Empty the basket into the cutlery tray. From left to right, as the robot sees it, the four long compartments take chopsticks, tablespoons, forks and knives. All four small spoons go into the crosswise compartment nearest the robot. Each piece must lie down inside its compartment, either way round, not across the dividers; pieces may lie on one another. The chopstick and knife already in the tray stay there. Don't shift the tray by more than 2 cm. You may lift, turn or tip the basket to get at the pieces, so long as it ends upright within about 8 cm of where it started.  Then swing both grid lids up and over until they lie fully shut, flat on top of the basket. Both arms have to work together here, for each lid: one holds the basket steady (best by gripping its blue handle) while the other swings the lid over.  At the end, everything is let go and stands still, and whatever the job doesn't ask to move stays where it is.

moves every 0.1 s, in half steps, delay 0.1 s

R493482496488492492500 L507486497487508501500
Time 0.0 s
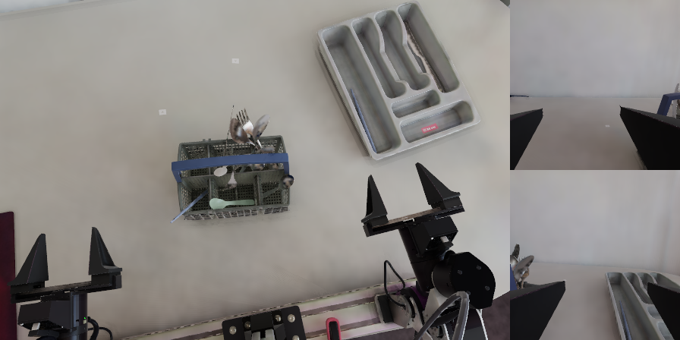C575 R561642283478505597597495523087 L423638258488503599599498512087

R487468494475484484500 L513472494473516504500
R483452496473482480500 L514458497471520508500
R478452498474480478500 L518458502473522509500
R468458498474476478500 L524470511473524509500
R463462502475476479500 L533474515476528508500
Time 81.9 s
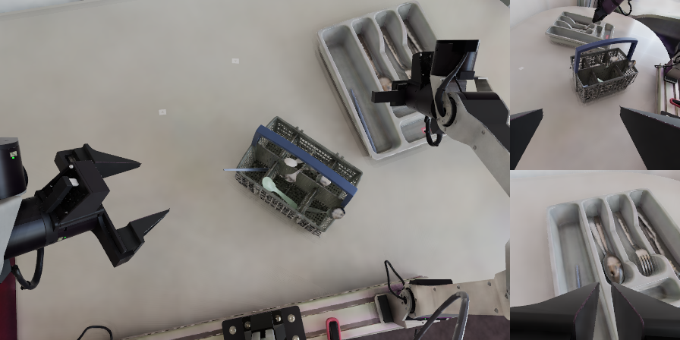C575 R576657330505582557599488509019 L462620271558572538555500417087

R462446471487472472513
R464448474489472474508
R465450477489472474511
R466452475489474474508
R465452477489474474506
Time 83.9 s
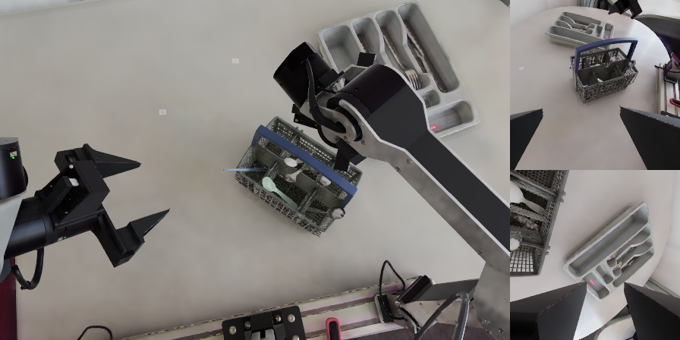C575 R545626303542577548504446584041 L462620271558572538555500417087

R459496468496468473500
R459498468496468473500
R460504467494468472500
R460508467493468470500
R462512466493468470500
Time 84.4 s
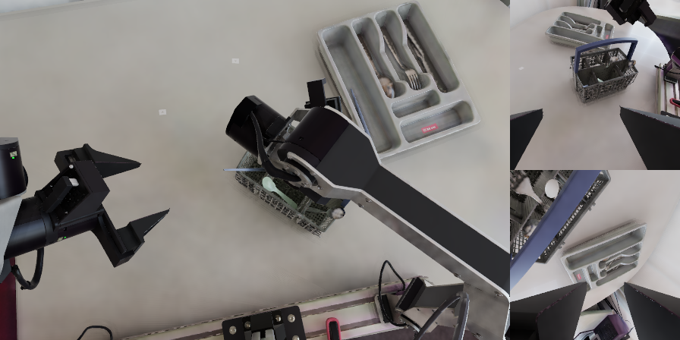C575 R535625296544569557470451582041 L462620271558572538555500417087

R462514466493468470500
R466514468495470468500
R466516468495470468500
R467522469495470468500
R470524469496472466500
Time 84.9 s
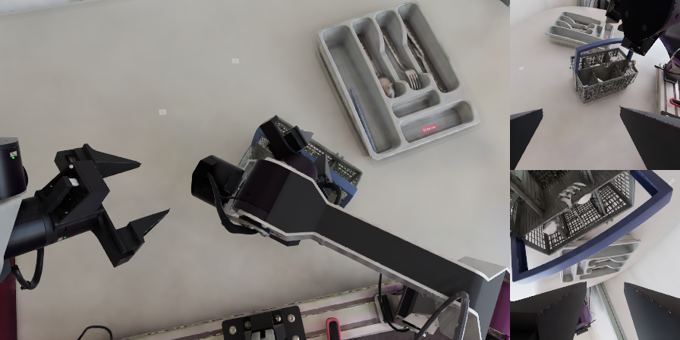C575 R526627289544560566439465572041 L462620271558572538555500417087

R472526470496472466500
R472528470497472465500
R475530472497474465500
R478534471495474463500
R479536474496474462500
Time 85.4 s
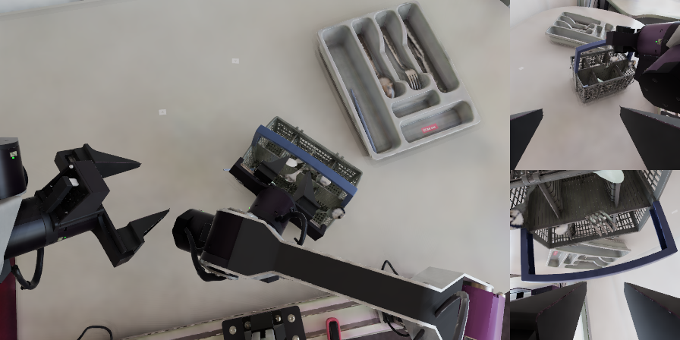C575 R519632283543550575418487556041 L462620271558572538555500417087

R481538474496474462500
R483540475496476462500
R485540476498478463500
R487540480500480464500
R492538483499482468500
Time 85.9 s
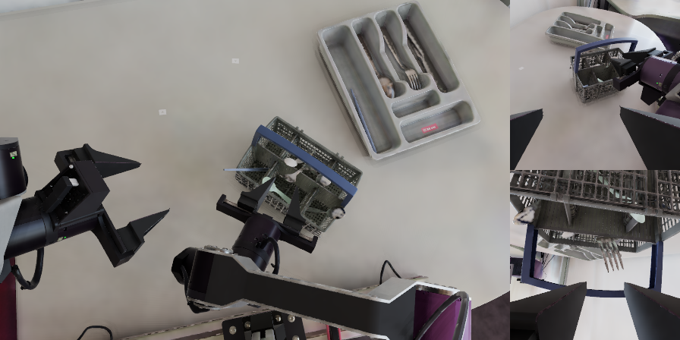C575 R515640277540539583409513539041 L462620271558572538555500417087

R494532487499484473500
R497518493498492484500
R497514493500494488500
R497514493501494487500
R497518493500492486500
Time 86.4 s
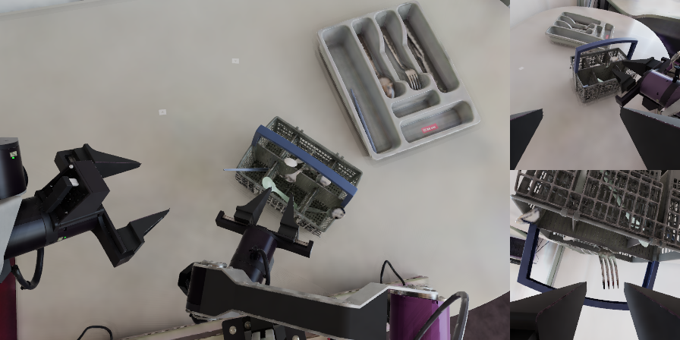C575 R513645275539533586409526531041 L462620271558572538555500417087

R499518494498492484500
R497516493500492486500
R497518493501492487500
R499514494499494490500
R499508497
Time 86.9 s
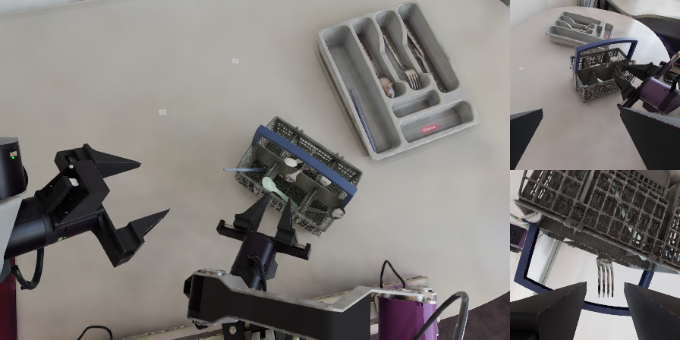C575 R513648274537530588410535526041 L462620271558572538555500417087

hold
hold
hold
R510508518
R518516538501500498500
R526516545
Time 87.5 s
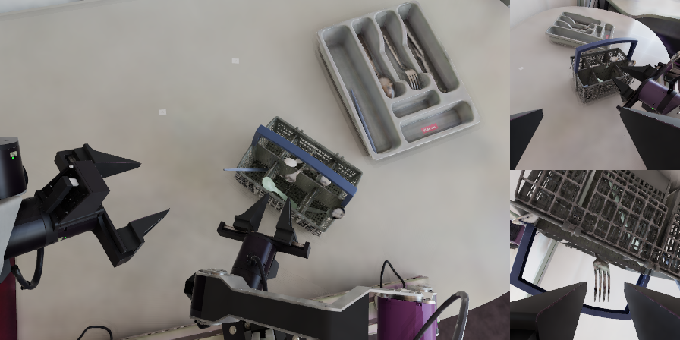C575 R513650277536529589410537524041 L462620271558572538555500417087

R524512540
R520508532
R518508531
R514504519
R507500507
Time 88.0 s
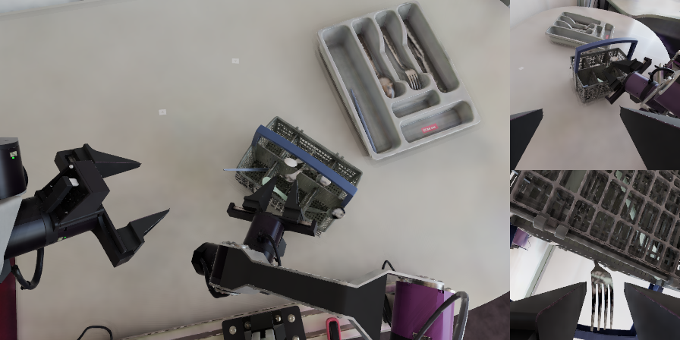C575 R517653284537529588410537525041 L462620271558572538555500417087

R503498502501500498460
R502498501501500498460
R502498501500500500474
R502498501500500500478
R502498501500500500478
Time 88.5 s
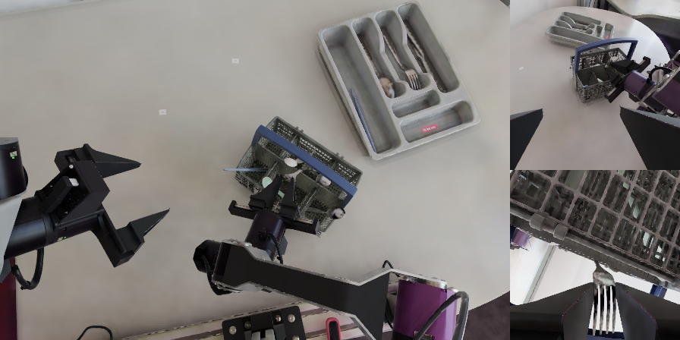C575 R517653284537529588410537525022 L462620271558572538555500417087

R502500501500500500478
R501480498499498502490
R499460497498496503490
R492430495491494506490
R483414494487494508490
R471398493485492512490
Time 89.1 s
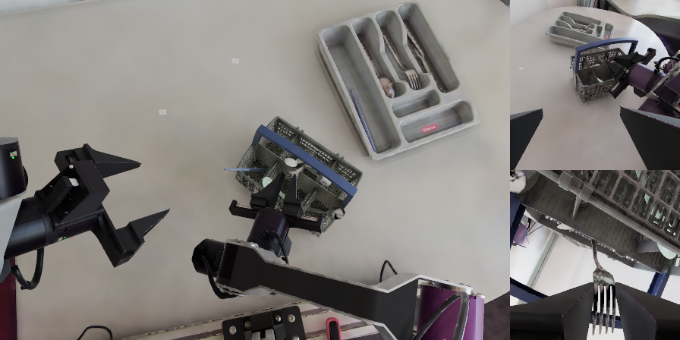C575 R517642284534534588410538520022 L462620271558572538555500417087

R459392493481492511490
R449392493479492515490
R443392496479492515490
R437410495477490521490
R429428495475490524490
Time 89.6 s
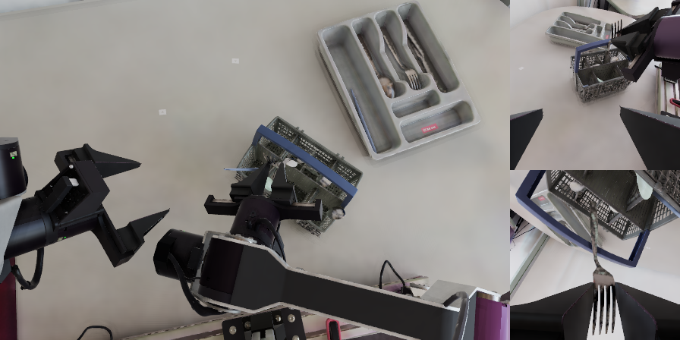C575 R507619283524553581406533506022 L462620271558572538555500417087

R453460498486494517490
R480482501497498508490
R494500501
hold
hold
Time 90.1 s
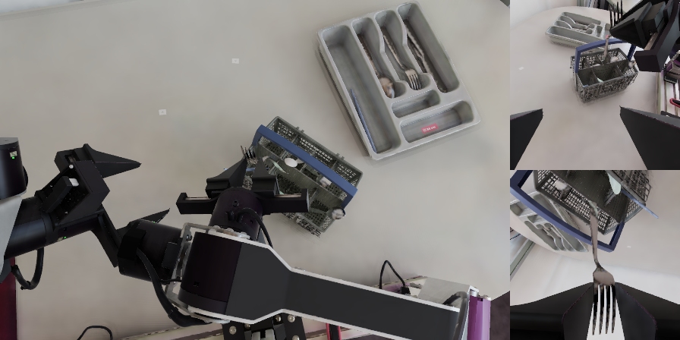C575 R501614282517559579404527501022 L462620271558572538555500417087

hold
hold
hold
hold
R514480497497506515490
R529460495495512530490
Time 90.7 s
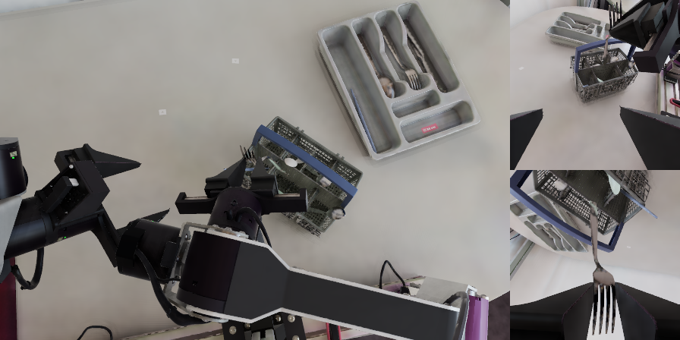C575 R501614282517561578403525501022 L462620271558572538555500417087

R541444496496516540490
R544438498497516541490
R544444502496516540490
R543448507494518539490
R545450512497520538490
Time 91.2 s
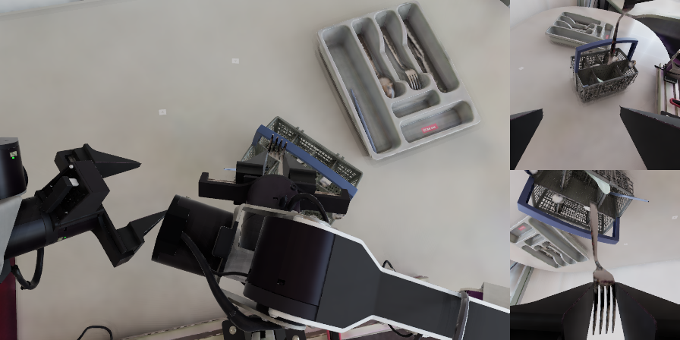C575 R511603282507569572401494514022 L462620271558572538555500417087

R548452514497522538490
R549456520495522537490
R549456524496524536490
R550462530497526534490
R550466533495526533490
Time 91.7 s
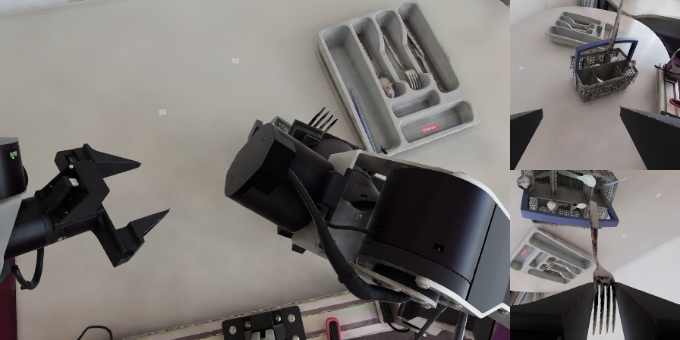C575 R523595287500574568411469533022 L462620271558572538555500417087

R552472538495530533490
R551474543497532531490
R551480547496530528490
R550486551494532527490
R548494555494534524490
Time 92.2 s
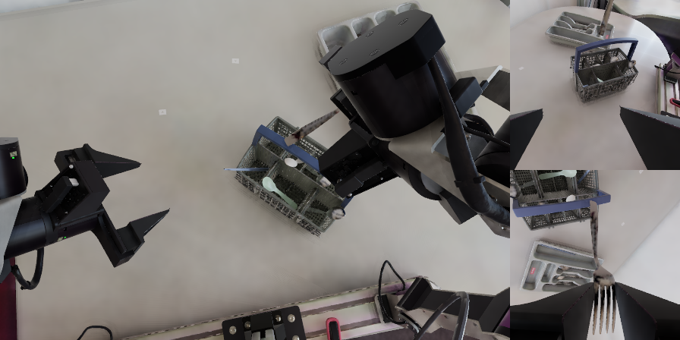C575 R536590296497577563432452556022 L462620271558572538555500417087

R547502557493534522490
R550510556493534522490
R551512554493534522490
R551516554493534522490
R548520555493534522490
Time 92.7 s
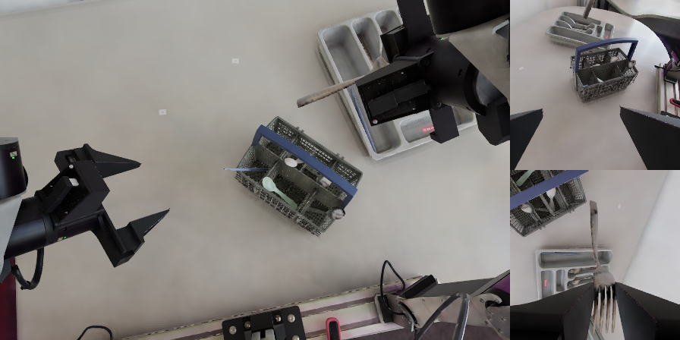C575 R548593308500582558461447575022 L462620271558572538555500417087

R549526553495534523490
R547530552495534523490
R548538548492534523490
R547542545492532523490
R547550545493532522490
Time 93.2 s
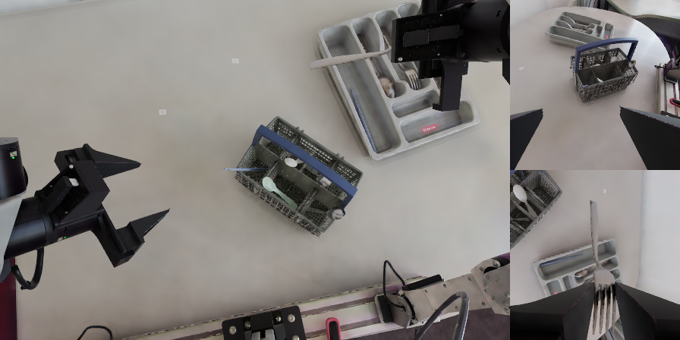C575 R559600320498584554495446584022 L462620271558572538555500417087

R549552541493532522490
R530534524496520514490
R530536524496520514490
R533542531497526519490
R532534523499520513490
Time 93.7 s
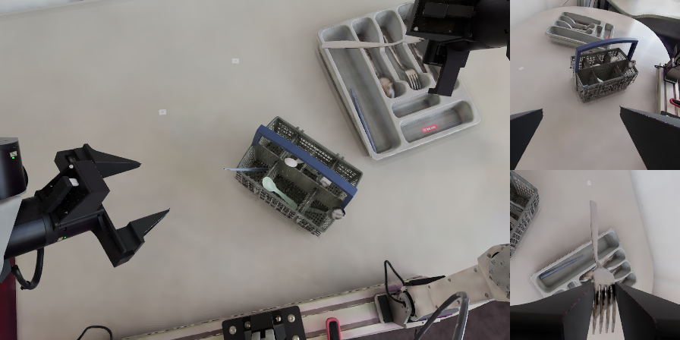C575 R568610327496586552522450584022 L462620271558572538555500417087

R531542522496518514490
R532548528497524519490
R531538522497520515490
R532546521496520514490
R535550527497526519490
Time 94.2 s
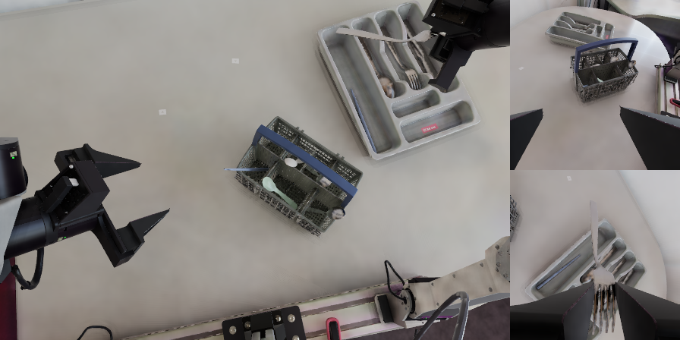C575 R575619332493586550541456580022 L462620271558572538555500417087

R531542522497520515490
R532548521496520514490
R534552525498524518490
R532544521500520514490
R534550522497520515490
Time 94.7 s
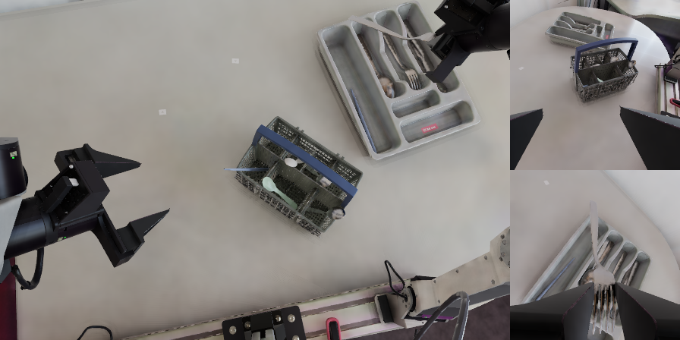C575 R583629338492586551561464570022 L462620271558572538555500417087

R534554525497524519490
R532544521497520515490
R532552521497520515490
R533556526500524519490
R532548521500520514490
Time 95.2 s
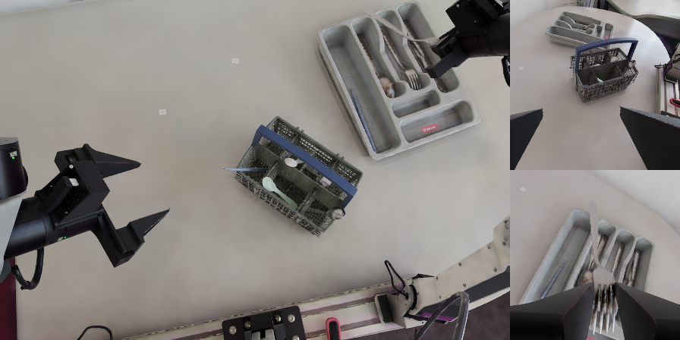C575 R590639344488584553578475557022 L462620271558572538555500417087

R531556518497520515490
R529560521499524521490
R526550519499520516490
R524560515497520515490
R520566517499522521490
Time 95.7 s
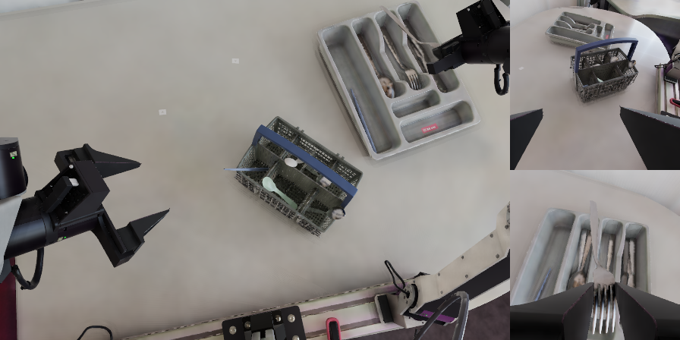C575 R597651349487583554590487542022 L462620271558572538555500417087

R517558514499518516490
R513568509497518515490
R503572509498518518490
R502572508498518518490
R502550501497510512490
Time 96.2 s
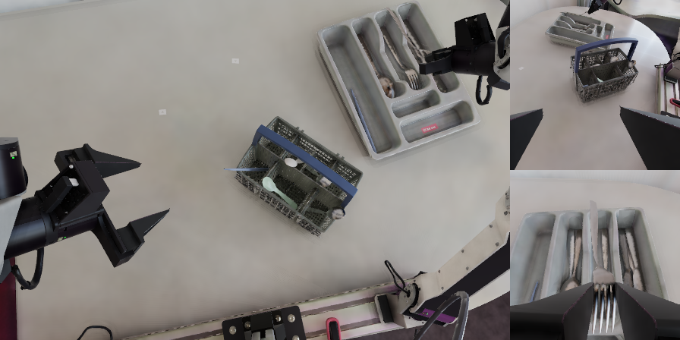C575 R599666353484581557596501527022 L462620271558572538555500417087

R498540499498504506490
R497534501501504506490
R496536502501506506490
R497536498498504506490
R497532498
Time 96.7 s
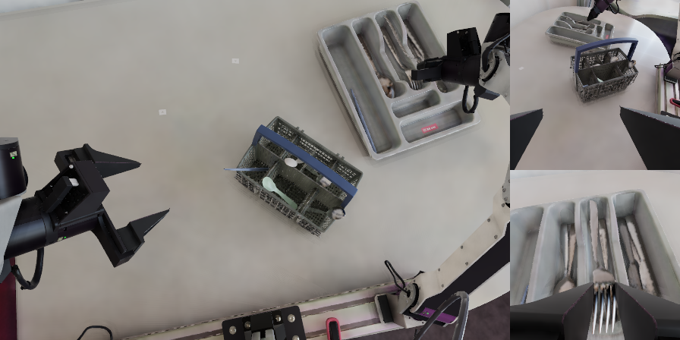C575 R599674353482580557597505524022 L462620271558572538555500417087

R497522501500504504490
R499518502
R498518499
R497518498501502503490
R498518499
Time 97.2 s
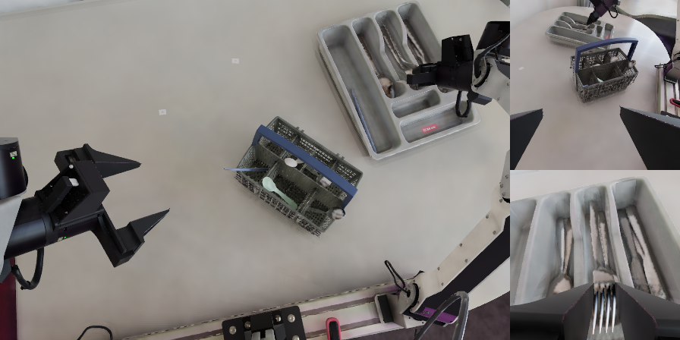C575 R599678353482580557597507522022 L462620271558572538555500417087

R497512501
R498506499
hold
hold
hold
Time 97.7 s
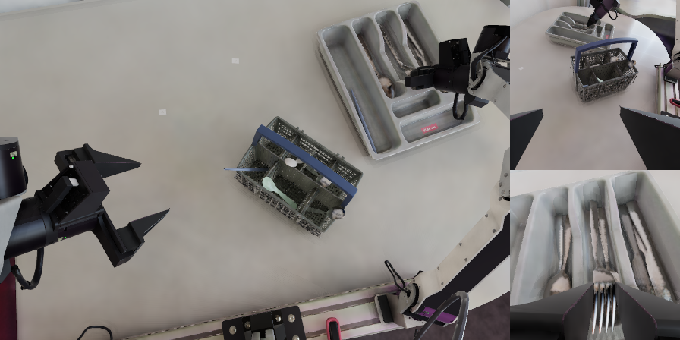C575 R599680353481580557597507522022 L462620271558572538555500417087

hold
hold
hold
hold
hold
R499500502499502502514
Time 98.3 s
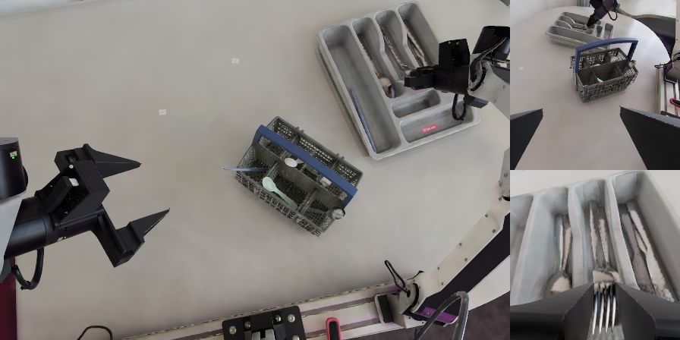C575 R599680353481580557597508521022 L462620271558572538555500417087

R500502500499502502507
R500500500500500500505
hold
hold
hold
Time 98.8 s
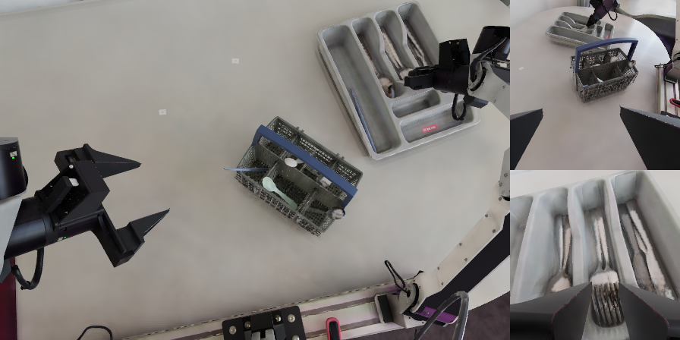C575 R599680353481580557597508521029 L462620271558572538555500417087

hold
R494460480499492490500
R488420459498486482500
R479398451499482473500
R470402454499476468500
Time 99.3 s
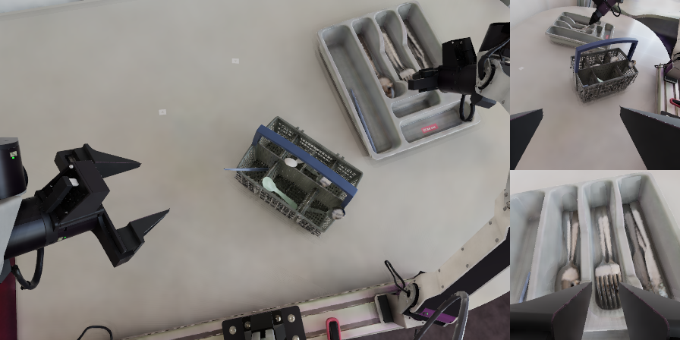C575 R598670347486582555596498528029 L462620271558572538555500417087

R460424451497474467500
R463436450497476467500
R463444450495476468500
R461444453495476468500
R462446456497476467500
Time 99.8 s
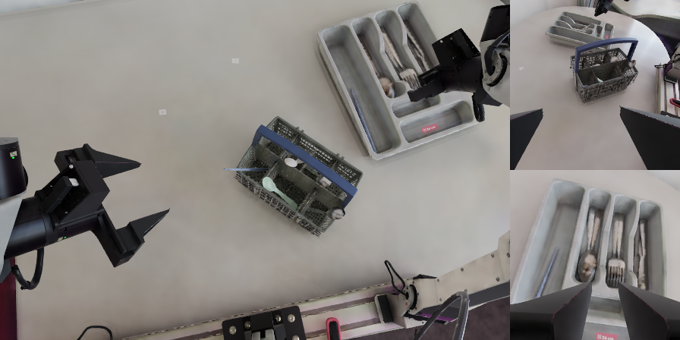C575 R591654336499587550584473548029 L462620271558572538555500417087

R460450455497476467500
R461454453497476467500
R460454455497476467500
R460456455497476467500
R460458455497474467500
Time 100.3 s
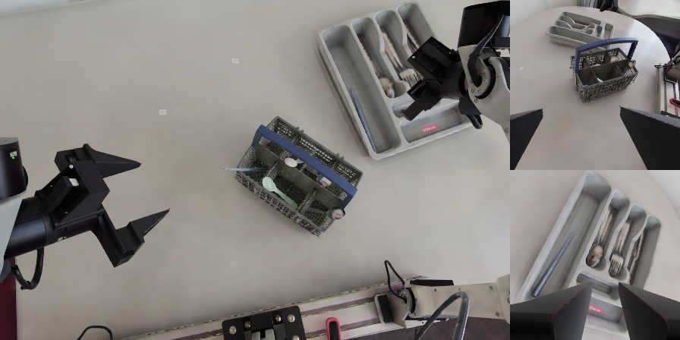C575 R582643325515586549561453564029 L462620271558572538555500417087

R460460455496474469500
R460460455496476469500
R459462457497476467500
R458464458497474467500
R456468457497474467500
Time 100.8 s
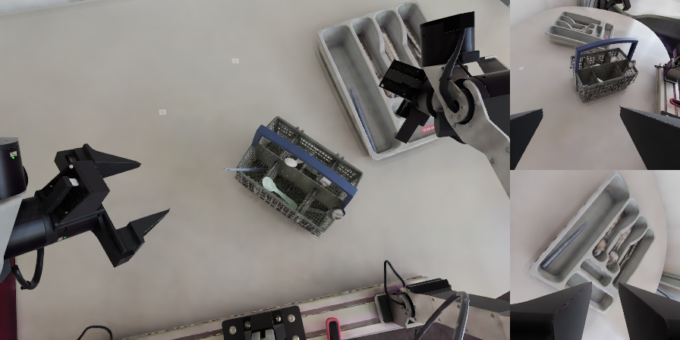C575 R574633316528581551531442575029 L462620271558572538555500417087

R456470457496476466500
R454474456496474466500
R452476460496474466500
R451476459497474467500
R450480460496474466500
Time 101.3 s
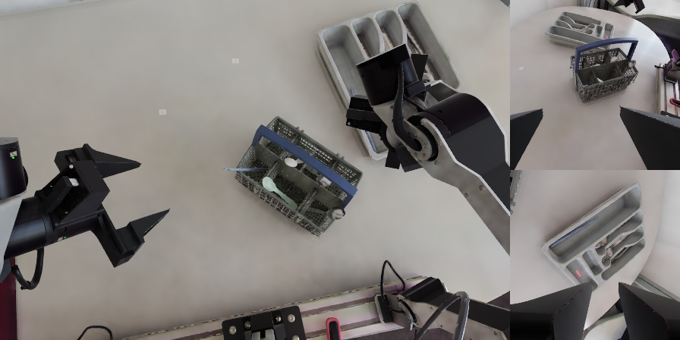C575 R563627306541573556498440580029 L462620271558572538555500417087

R448484462496474466500
R448486466497474467500
R447492468496474466500
R447496468496476466500
R446500470496476466500
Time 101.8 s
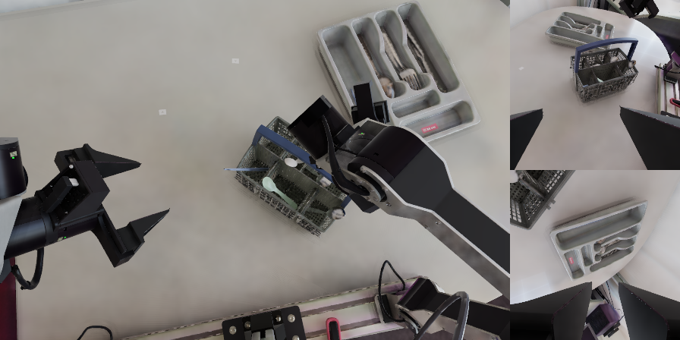C575 R552624298548561563465448578029 L462620271558572538555500417087

R445502471496474466500
R445504474496474466500
R447506475497474467500
R444510476498474466500
R444512476497474465500
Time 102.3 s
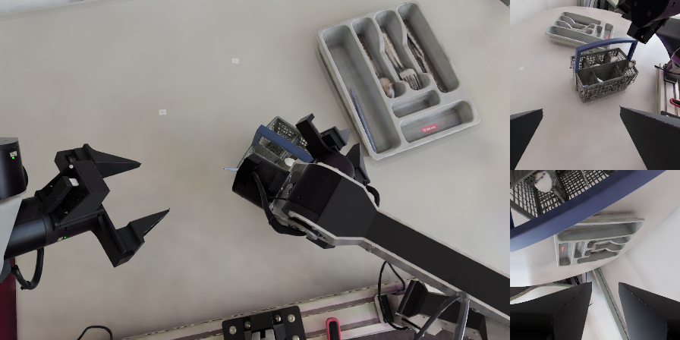C575 R539624291549549572436464568029 L462620271558572538555500417087

R443518477497474465500
R442520479497474465500
R439526480495474463500
R436530480495474463500
R434534484495476463500
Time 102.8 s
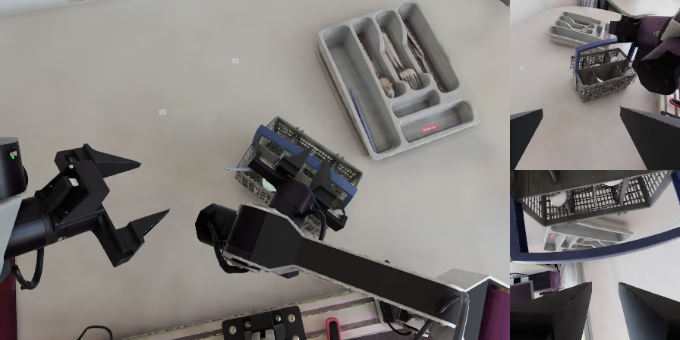C575 R525629287545538581416487553029 L462620271558572538555500417087

R434536484495476463500
R433540485496476466500
R432542484496476466500
R453530491498484477500
R453532491498486477500
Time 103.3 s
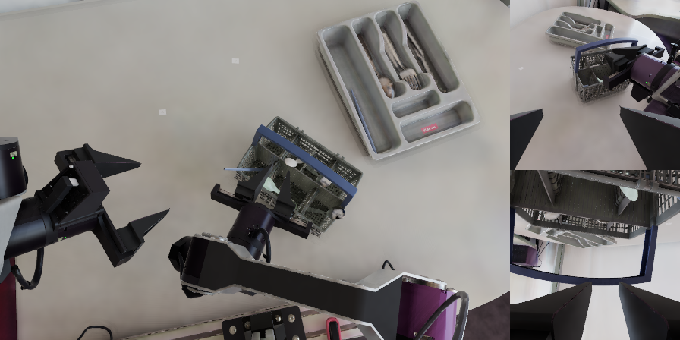C575 R511637283539530587408513537029 L462620271558572538555500417087

R446536491497482475500
R453532491497484479500
R453534491497486479500
R451534492498484477500
R450536489497484479500
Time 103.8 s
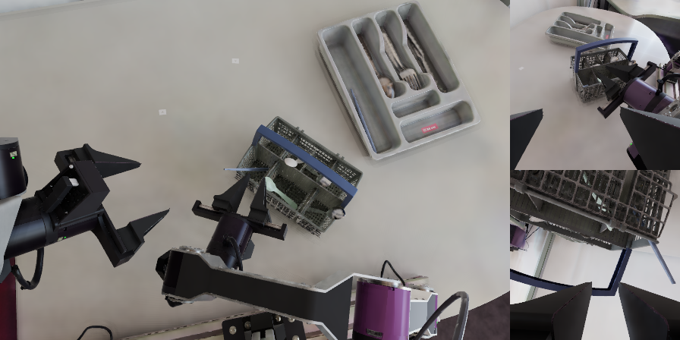C575 R500644282534526591409532525029 L462620271558572538555500417087

R469524492499492487500
R474516495501492491500
R475514498499492490500
R474518495499492490500
R476516496500494493500
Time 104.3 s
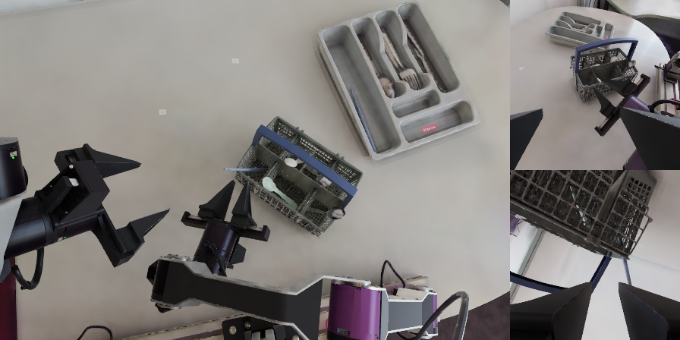C575 R494649281530524592411542519029 L462620271558572538555500417087

R479512496500494493500
R482510495500494493500
R483508496500494496500
R483510496500494496500
R483510496500494496500
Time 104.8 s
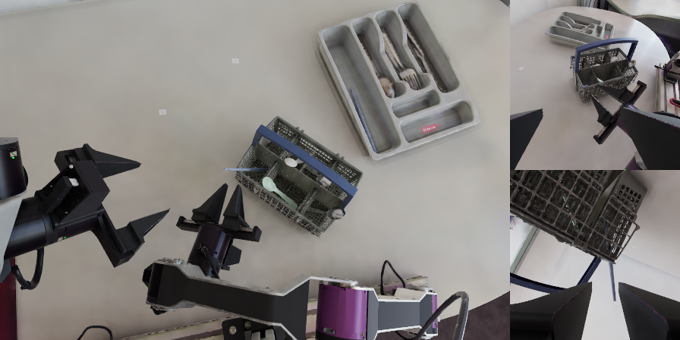C575 R490652281528523593413546515029 L462620271558572538555500417087

R488506497
R494502498
R496498500
R496498500
R496498500
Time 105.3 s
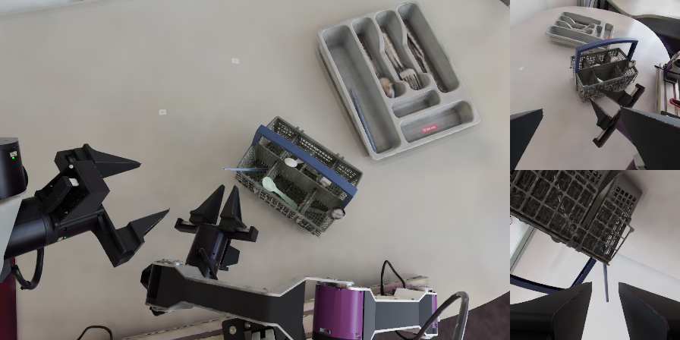C575 R489653281527523594413547514029 L462620271558572538555500417087

R496498500
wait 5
R506504520
R511508543
R521510549
R524506547
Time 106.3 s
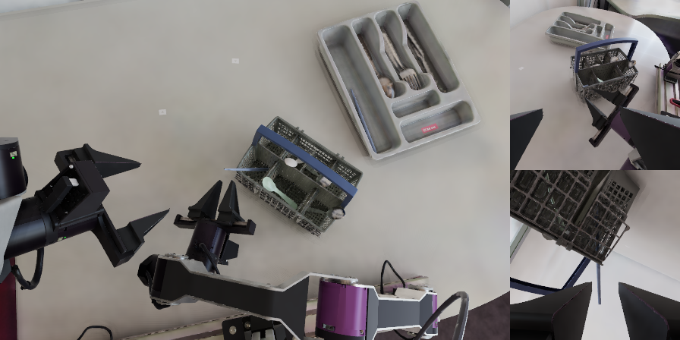C575 R488655286526523594413548512029 L462620271558572538555500417087

R519506536
R517504532
R513502520
R511500509
R506500502500502500471
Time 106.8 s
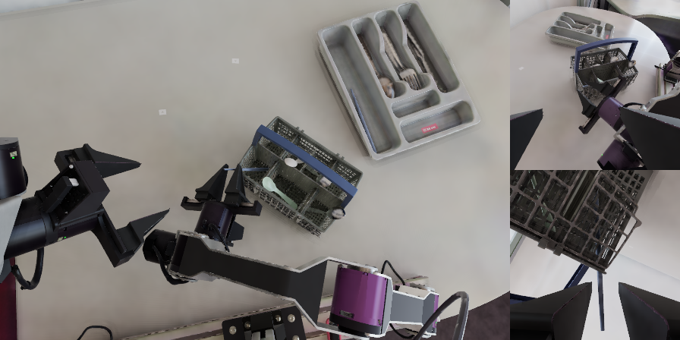C575 R491656292526523594413547513029 L462620271558572538555500417087

R504500500500502500471
R504500500498502499485
hold
hold
hold
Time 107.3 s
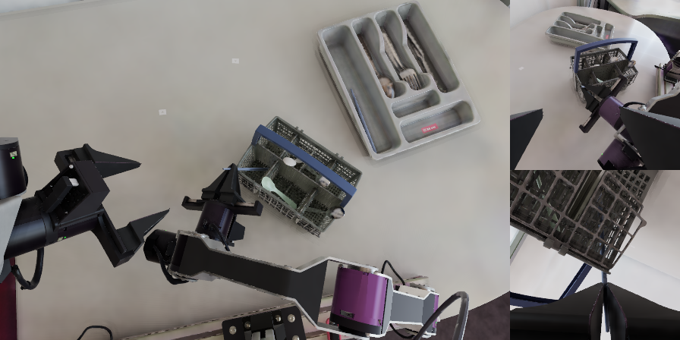C575 R491655292526522594413548513004 L462620271558572538555500417087

R502484497502498501497
R503466492
R496442488507494500497
R488426485512492496497
R483410475513488492497
